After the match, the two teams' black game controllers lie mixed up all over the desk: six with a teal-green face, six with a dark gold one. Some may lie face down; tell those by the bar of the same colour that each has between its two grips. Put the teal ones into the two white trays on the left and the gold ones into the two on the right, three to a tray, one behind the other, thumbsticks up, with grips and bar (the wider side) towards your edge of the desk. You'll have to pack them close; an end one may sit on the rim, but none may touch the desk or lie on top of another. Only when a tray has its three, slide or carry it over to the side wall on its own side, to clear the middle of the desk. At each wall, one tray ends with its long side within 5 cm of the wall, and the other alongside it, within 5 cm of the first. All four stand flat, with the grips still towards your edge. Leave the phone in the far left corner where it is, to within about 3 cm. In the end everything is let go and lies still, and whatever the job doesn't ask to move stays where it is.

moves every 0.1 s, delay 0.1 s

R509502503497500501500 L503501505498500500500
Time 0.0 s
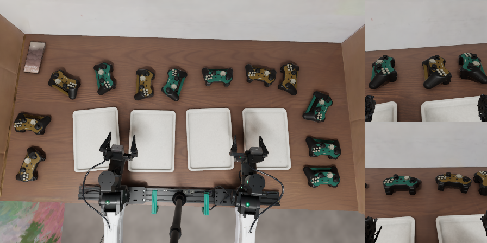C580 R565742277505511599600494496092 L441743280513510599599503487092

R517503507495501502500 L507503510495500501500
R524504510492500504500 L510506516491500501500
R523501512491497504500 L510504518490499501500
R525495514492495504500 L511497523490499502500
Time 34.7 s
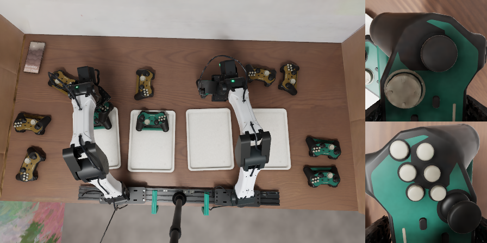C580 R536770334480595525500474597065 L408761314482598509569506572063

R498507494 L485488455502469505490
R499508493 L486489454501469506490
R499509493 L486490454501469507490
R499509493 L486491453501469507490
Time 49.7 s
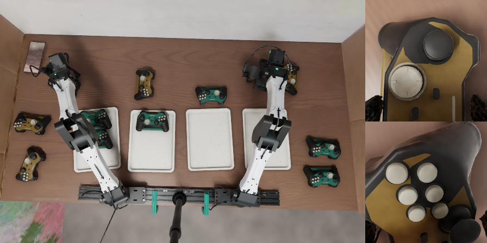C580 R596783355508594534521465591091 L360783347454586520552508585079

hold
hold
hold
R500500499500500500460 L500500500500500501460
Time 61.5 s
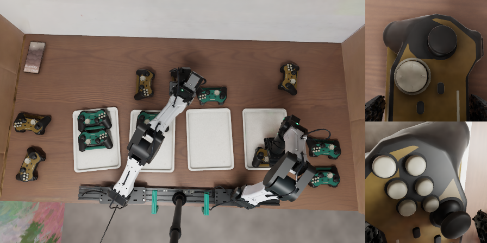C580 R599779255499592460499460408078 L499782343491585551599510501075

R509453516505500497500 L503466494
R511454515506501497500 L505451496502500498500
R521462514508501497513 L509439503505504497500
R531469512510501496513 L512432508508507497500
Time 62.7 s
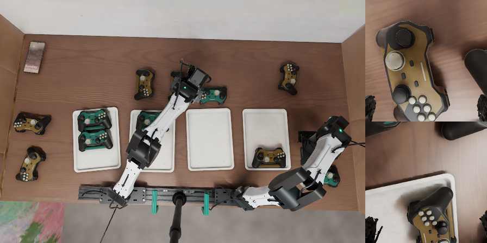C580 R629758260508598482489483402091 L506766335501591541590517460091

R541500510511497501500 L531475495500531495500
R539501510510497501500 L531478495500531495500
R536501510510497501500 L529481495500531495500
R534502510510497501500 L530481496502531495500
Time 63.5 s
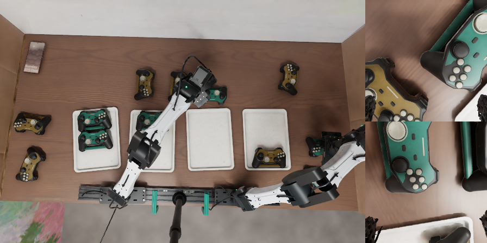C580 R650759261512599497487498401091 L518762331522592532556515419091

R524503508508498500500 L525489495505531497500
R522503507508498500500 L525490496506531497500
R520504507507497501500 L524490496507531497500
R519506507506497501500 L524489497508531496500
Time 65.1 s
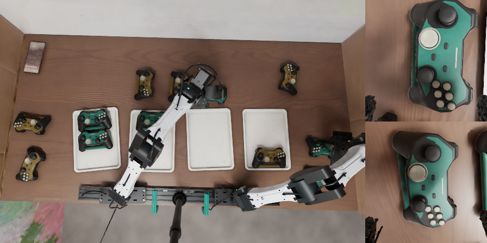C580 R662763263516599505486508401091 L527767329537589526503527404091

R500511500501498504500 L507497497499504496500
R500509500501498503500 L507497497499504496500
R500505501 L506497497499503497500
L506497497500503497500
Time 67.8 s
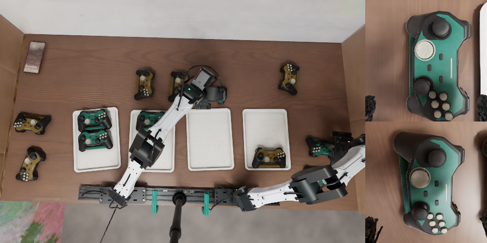C580 R664766265516598509488511401091 L531767328542587525500528404091

R497536497498500504500 L506532497497499502500
R495535497498500505500 L503537498496499503500
R494524497498500504500 L500535499496499503500
R495521497498500503500 L501534501496498503500
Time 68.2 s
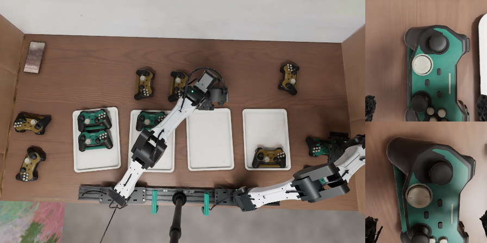C580 R665775265515599508488510401091 L534770328543587525499528404091

R495520498 L502531501497498502500
R494519497498500503500 L502529502498498502500
R492519497498500504487 L502526502498499502500
R493517497499500503487 L501526503498499502500
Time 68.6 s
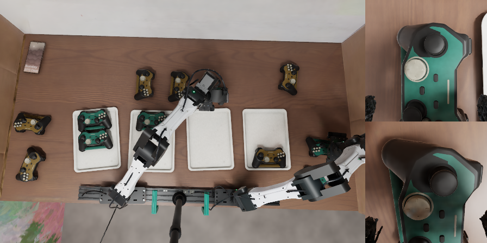C580 R666777265515598508488510401088 L535774328543587525499528404091

R494516498499500503493 L502525503498498502500
R493516497498500504500 L503524504
R493516497498500503500 L504521505
R494513497498500503500 L503520505
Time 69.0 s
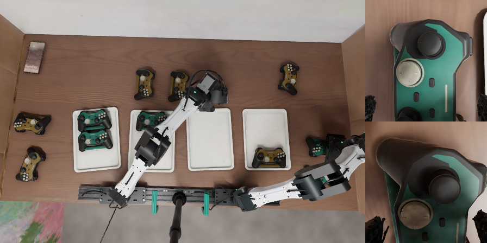C580 R666780265515599508488510401078 L536777328542588524499527404091

R493510497499500503500 L502520505
R493509497499500503500 L501518504
R493509497499500503500 L501516503
R493509497498500503500 L500515503
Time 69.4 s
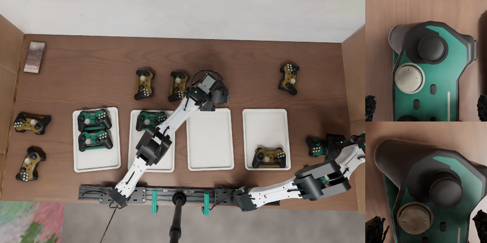C580 R666781265515599508488510401078 L536779329542588524499527404091

R493509497498500503500 L500515503
R494507498 L500515503
R495505498 L499513501
R497503499 L499508501
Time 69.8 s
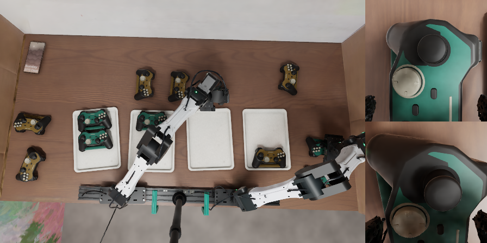C580 R665783264513599507487509401078 L536782329541588524500526403091

R498501500 L500502501
hold
hold
hold
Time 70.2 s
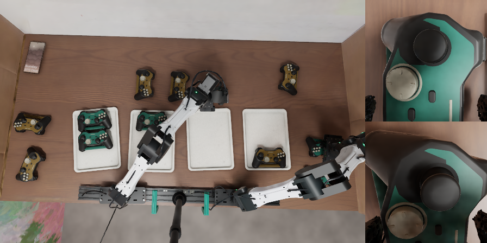C580 R665783264513599507487508401078 L536782329540588524500526403091

hold
L500499500500501500460
L500499500500501500460
L500500500500501500460
L500500500500500500460
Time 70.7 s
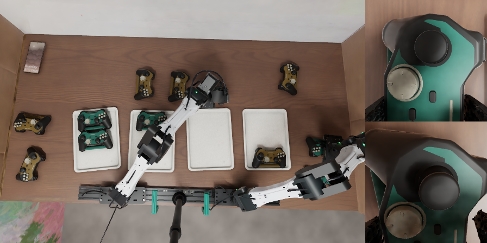C580 R665783264512599507487508401078 L536782329541588524500526403065

L500500500500500500460
L500500500500500500460
R501499500501500500460
R500499500501500500460
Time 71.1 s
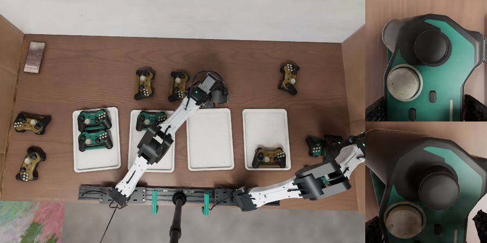C580 R665783264512599507487508401063 L536782329541588524500526403065

R500499501500500500460
R500500500500500499460
R501500500500500499460
L497491497
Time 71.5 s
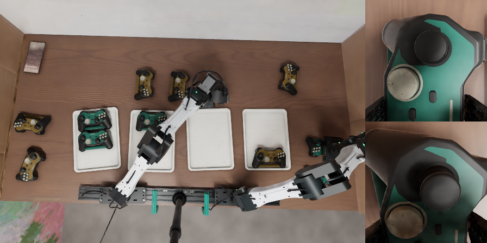C580 R665783264512599507487509401063 L536782329541588524500526403065

L495483494
L494480493
L493475492
L493472491
L494469493
L495467494
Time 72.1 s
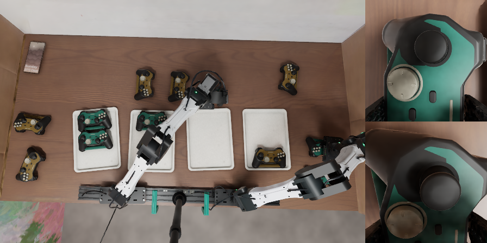C580 R665783264512599507487509401063 L535781327539590522500524403065

L496465495502500498490
L496465496503500498490
L496466496503500497490
L496466496503500497490
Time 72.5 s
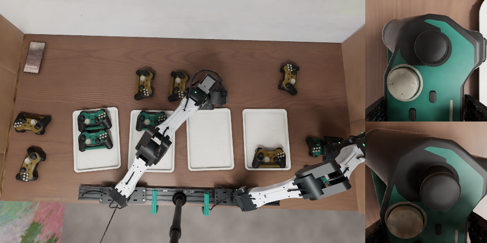C580 R665783264512599507487509401063 L534779326538590522500523403065

L497469497503500498490
L498472498503500498490
L498475498502500498490
L498475499503500498490
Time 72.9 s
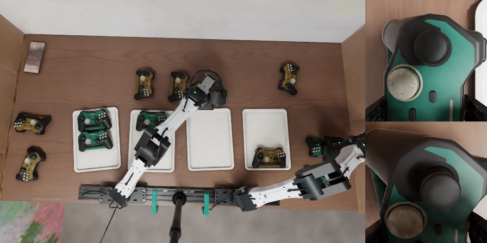C580 R665783264512599507487509401063 L533777326538590522500523403065

L499474499503500497490
L499474500503500497490
L499477500503500497490
L499484500
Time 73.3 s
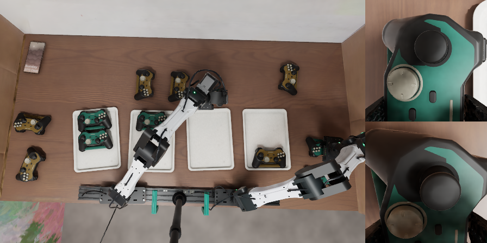C580 R665783264512599507487509401063 L533772326540589524500525403065

L499495499
L499503499
L499505499
L500502501
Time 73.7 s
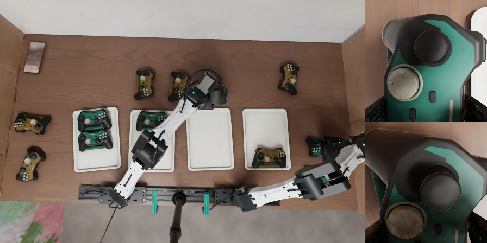C580 R665783264512599507487509401063 L533771325540588524500526403065

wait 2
R499489499 L497487497499499499490
R499478499 L494474492498497499490
R500464500 L488463487495490497490
R502450501 L486455487493484495490
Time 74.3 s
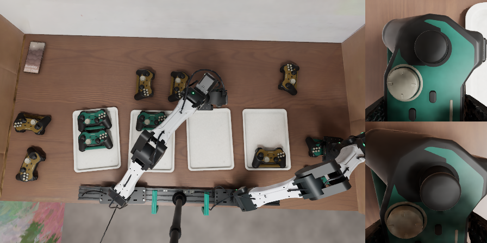C580 R662782263508600505487506401063 L531767323539589522502523403064

R509438505503500495490 L479463484490479495490
R514430508505500491490 L472476481487476497490
R506431511505495490490 L464490480485474499490
R494435511504491491490 L460496481484473501490
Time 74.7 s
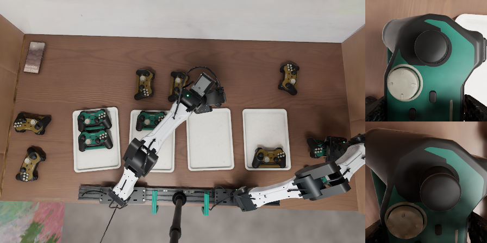C580 R661772263505600503487504401063 L524756316537590521523513403064

R482447513503485491490 L459497482485473501490
R474458517502479491490 L460496483486473502490
R465469516500476493490 L460495482487473502490
R462477512499475495490 L459495482488472503490
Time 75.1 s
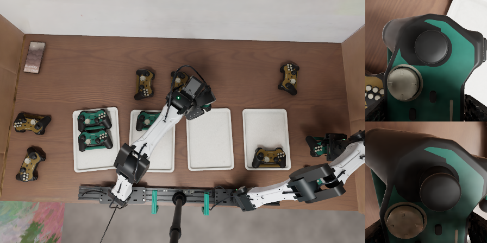C580 R652763267506600505502504400063 L512754310531594515546499411064

R463480509499475495490 L458497482488472504490
R464480509499475494490 L457498483489472505490
R465479509500475494490 L457500483490472505490
R464479509500475494490 L456500482490471506490
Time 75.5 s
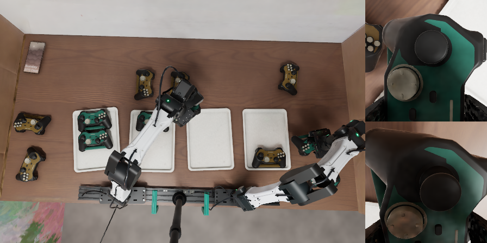C580 R637763270504600503526502403063 L500753303525596511567491427064

R464481508500475494490 L456500481490471507490
R464482508500476494490 L456501482490471507490
R464483508500476494490 L456502482491471508490
R464483507500476495490 L456503481491471509490
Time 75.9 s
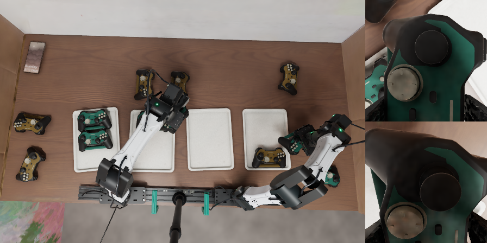C580 R623762273503600502548501412063 L488751297518598506585487449064

R464484507500476495490 L456503481492472509490
R464484506501477495490 L456503481492472510490
R463485505501477496490 L455503480492471510490
R463485505501477496490 L455504480493471511490
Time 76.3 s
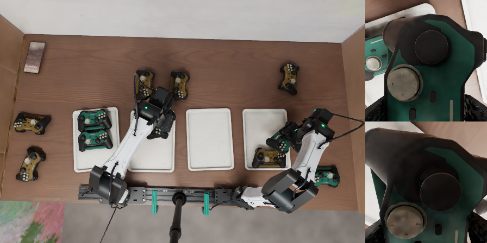C580 R609761276502600501567499426063 L476751291511599502596490474064

R463486505501477497490 L455504480493471511490
R462487504500477497490 L455504479494472512490
R461488503501477497490 L454505479494472512490
R461488502501478498490 L454505478494472513490
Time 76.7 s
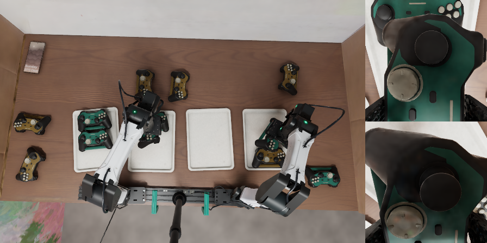C580 R595761278502600501582499443063 L464751284504600498600496502064

R461487502501478498490 L454505478494472513490
R461488502501478498490 L454505478495472514490
R461489501501478498490 L454506478495473514490
R461489501501478499490 L454506477495473515490
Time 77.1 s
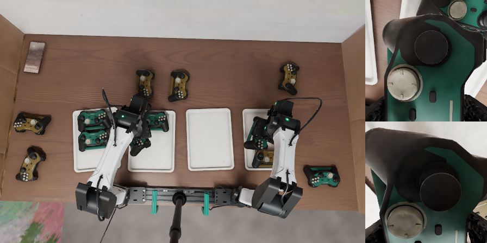C580 R583760280501600499592499461063 L453751279498600495596504526064

R461489500502479499490 L454506476495473515490
R461489501502479500490 L453506475495473516490
R460489500502479500490 L453505475496473516490
R459489500502478501490 L453505475496474517490
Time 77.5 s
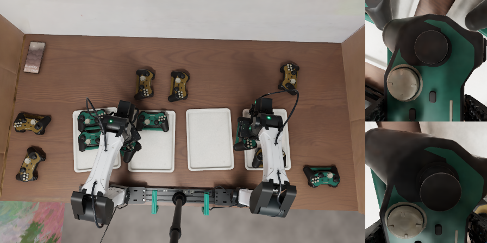C580 R567760281501600498599499485063 L439753272489599490583514554064

R459489500503478501490 L453505474496474517490
R459489500503478502490 L453506474496475517490
R458489500502479502490 L453506473496475518490
R457489501502479503490 L454506473496475518490
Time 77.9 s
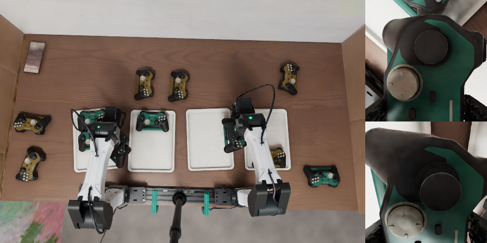C580 R554760280501600497600499508063 L427754265481597486563523574064

R456489502502479504490 L454505474497475518490
R455489505503478504490 L454505474498476519490
R454489505503478504490 L455505475498476519490
R454488505502478504490 L457505475498476519490
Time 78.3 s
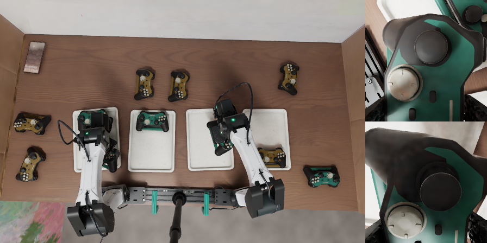C580 R541760279500600497596501527063 L416756259475595482541527587064

R454488505502478505490 L460508477498476518490
R454488505502478505490 L463509478499477517490
R453489503502478505490 L471514483500476516490
R452489502502477505490 L477517486500476515490
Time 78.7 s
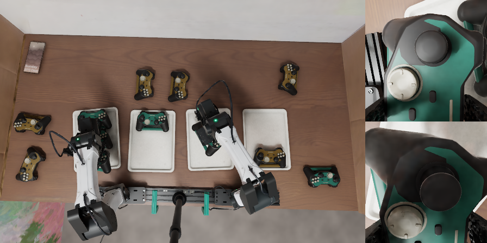C580 R526760280499600496587503550063 L405760255467592480511525596064

R452489501502477506490 L484520490499481512490
R452489501502477506490 L487521490496486509490
R452489500502477506490 L490520491494492506490
R452489499502477506490 L491519491492495505490
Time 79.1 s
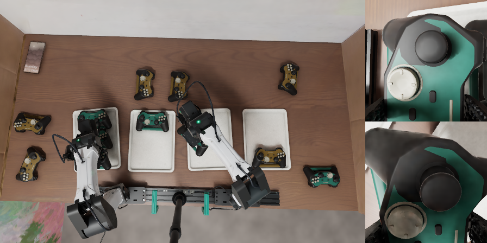C580 R511761279497600496573505568063 L403766256465592480494519598064

R452488498502476506490 L492518492492497505490
R452488498501476506490 L492517491492498505490
R451488497501476506490 L492515491492499504490
R451489496502476506490 L493514491491499504490
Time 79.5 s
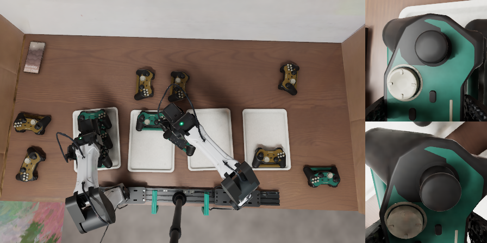C580 R497760278496600495556507583063 L402771257465591480492519598064

R451489495502475507490 L493514491491499504490
R451489495502475507490 L493513490492499504490
R452489495501475507490 L494512490492500504490
R452489494501475507490 L494511490492500504490
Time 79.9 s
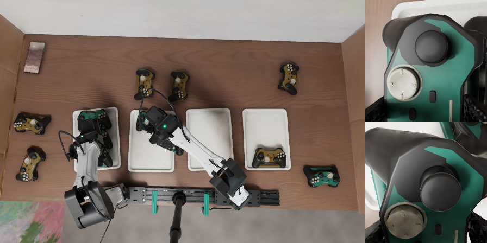C580 R482761277494600494535508593063 L402774258465591479492519598064

R454490493501476507490 L494508490492500504490
R455491493502476507490 L494505489492500504490
R463498496502480506490 L494504489492500504490
R469505498501483506490 L494504489492500504490
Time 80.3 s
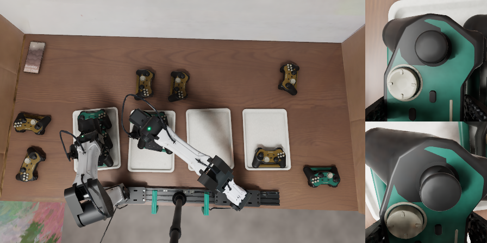C580 R470762275492599494514507599063 L402776258465591479492519598064

R480514502500488505490 L494504489492500504490
R485520506501492505490 L494504489492500504490
R490511503500494504490 L494502490494500504490
R497514500499496501490 L495500494496500503490
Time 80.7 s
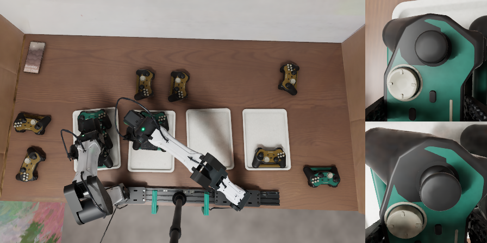C580 R465768277490599494506506600063 L401777256463589475491524597064

R498517501499496501490 L497499497498500502490
R498519502499497501490
R499512500498497501490
R499509500498497501490
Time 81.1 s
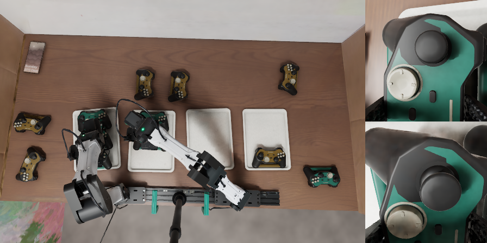C580 R465774277490599494505507600063 L400777255461588474491525596064

R497507501499497502490
R497508501499497502490
R499509501498498501490
R499506501498498501490
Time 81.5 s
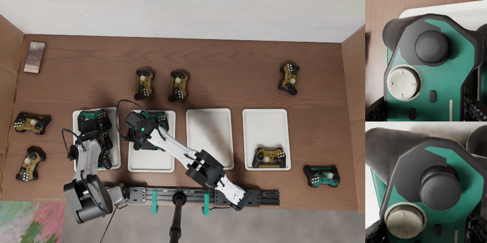C580 R464777277490599494504506600063 L400777255461588474491525596064

R499505502
R499505502499498502490
R499506502499498502490
R499504501
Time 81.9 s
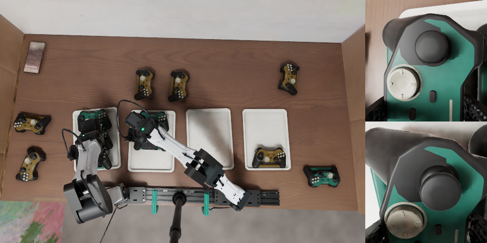C580 R464779278490599494504506600063 L400777255461588474491525596064

R499501501
hold
R499499501
R499499501
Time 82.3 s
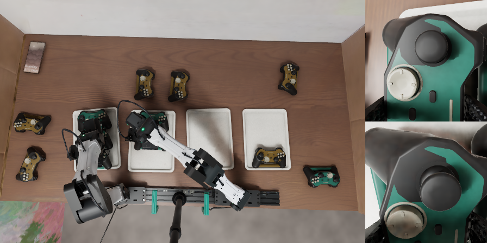C580 R464780278490599494504507600063 L400777255461588474491525596064

R499499501
hold
hold
hold
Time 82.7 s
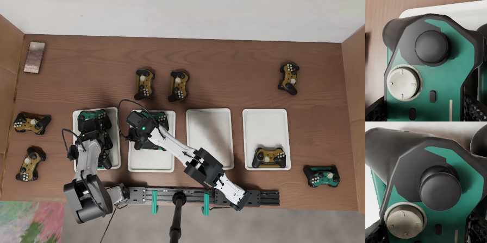C580 R464780278489599493503508600063 L400777255461588474491525596064

hold
hold
R499502501500500499490 L500503501499500499490
R498504502499500499490 L500506502
R497505503499500498490 L500509502498500498490
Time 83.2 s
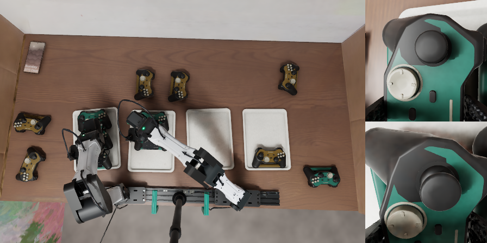C580 R465782278490599492502509600063 L400777255462588472491527596064

R496502504499499499490 L499509503
R496498504500500500514 L499508506
R497498502500500500514 L498507508
R498498502500500500512 L498507509
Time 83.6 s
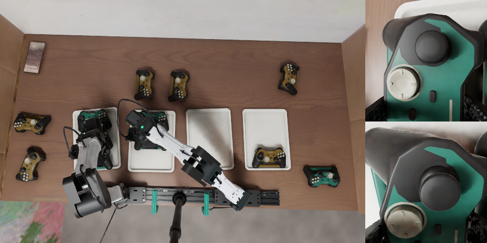C580 R464783278490599491502510600076 L401780255463588470491529595064

R499498502 L498508510
R500488502 L499507508
R500477502 L500505505
R499466504 L501502503
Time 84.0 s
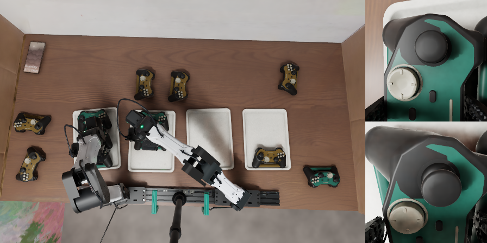C580 R464781278492599489502511599076 L400782257462588471491528596065

R498459505 L501502503
R501456509503504503500 L500502503501499499514
R503455514503507504500 L500502503501499499514
R511463523503515504515 L501501503500500499512
